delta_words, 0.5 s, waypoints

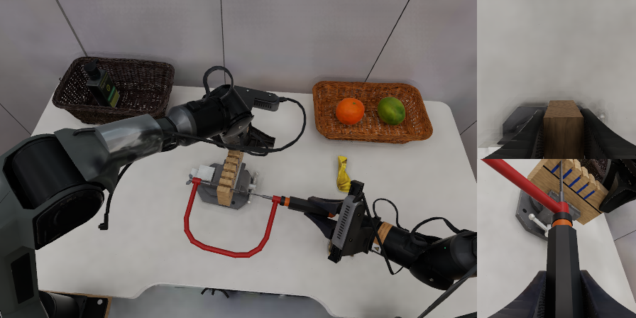R 152 582 224, -72 39 57, 18 -69 70, 24. L -2 578 379, 6 94 34, 97 2 -23, 26. Camera 699, 0 86 50, 100 0 0

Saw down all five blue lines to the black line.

R left 55 down 6 away 14 tipright 1 close 24 L right 0 tipaway 0 close 26
